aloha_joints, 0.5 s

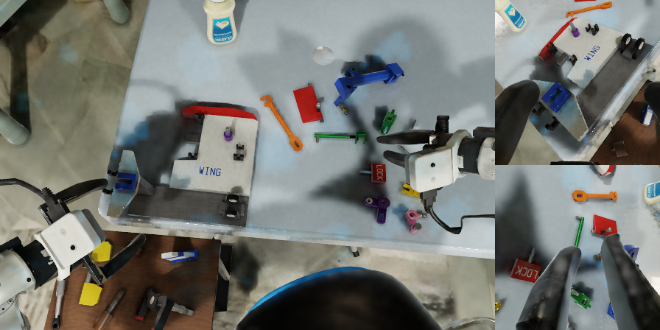R joints 6 -67 -26 -5 8 -19 61, 259 -251 119, 57 49 -66, 78 -7 62, 25. L joints -22 57 15 -13 -20 17 -72, 282 156 156, 40 -77 -51, -91 -26 -32, 78. Camera 111 33 661, 33 -11 -94, -32 -95 0
[-0.381, 0.987, 0.256, -0.227, -0.352, 0.302, -1.263, 0.99, 0.097, -1.161, -0.458, -0.091, 0.136, -0.323, 1.061, 0.32]

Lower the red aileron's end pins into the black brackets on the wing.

[-0.381, 0.987, 0.256, -0.227, -0.352, 0.302, -1.263, 0.99, -0.670, -1.275, 0.271, -0.134, -0.062, 0.366, 1.106, 0.31]
